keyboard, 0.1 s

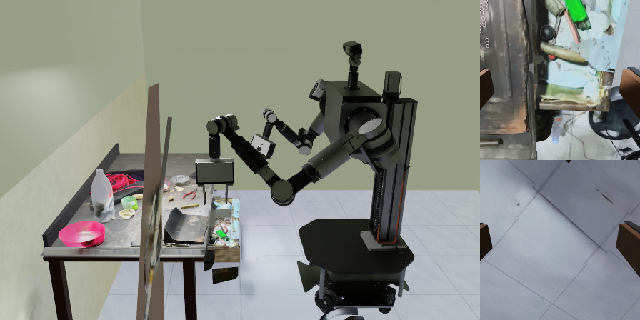R 95 950 2520, -28 96 -2, -66 -18 73, 74. L -93 758 1623, 0 100 0, 100 0 5, 74. Base. Camera 873, 0 34 94, 100 0 0

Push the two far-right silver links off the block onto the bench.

B 5 0 -0.5
